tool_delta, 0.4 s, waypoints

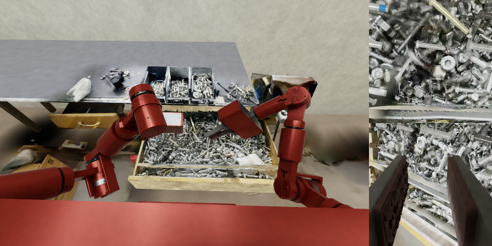R 100 500 325, -71 71 1, 71 71 -2, 22. L -86 495 329, 1 95 31, 100 0 -3, 94. Base. Head 0 51. Camera 485, 0 79 61, 100 1 0

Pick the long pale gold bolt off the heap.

R500500500500500500499 L500500500500500500499 B504480500
